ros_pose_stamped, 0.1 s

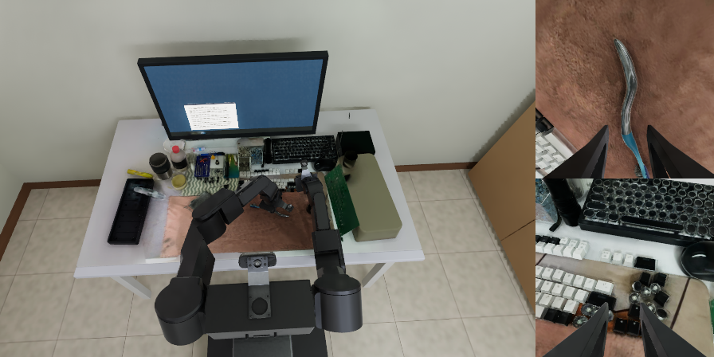R 629 -200 75, 73 16 -67, 21 -98 0, 30. L 500 -58 38, 7 -9 -99, -85 52 -10, 36. Camera -165 -21 1294, 55 -2 -84, -5 -100 -1
right_pose: {position: {x: 0.6287, y: -0.2004, z: 0.0748}, orientation: {x: -0.907, y: -0.098, z: -0.407, w: 0.042}}
right_gripper: {position: 0.0297}
left_pose: {position: {x: 0.4998, y: -0.0583, z: 0.0381}, orientation: {x: -0.486, y: 0.872, z: -0.055, w: 0.008}}
left_gripper: {position: 0.0359}

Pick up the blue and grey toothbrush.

right_pose: {position: {x: 0.6287, y: -0.2005, z: 0.0748}, orientation: {x: -0.907, y: -0.098, z: -0.407, w: 0.041}}
right_gripper: {position: 0.0293}
left_pose: {position: {x: 0.5022, y: -0.0588, z: 0.0284}, orientation: {x: -0.489, y: 0.871, z: -0.053, w: 0.007}}
left_gripper: {position: 0.0355}
